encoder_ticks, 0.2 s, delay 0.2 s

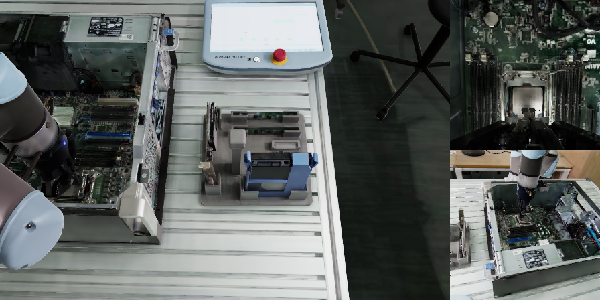R joints 57 -100 142 -132 -90 57, 337 -64 61, 0 1 -100, 100 0 0, 0. Camera 60 -361 734, 46 2 -89, 2 -100 -1
2691,906,3660,547,1022,2695,0

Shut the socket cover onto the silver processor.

2688,913,3661,540,1022,2692,0
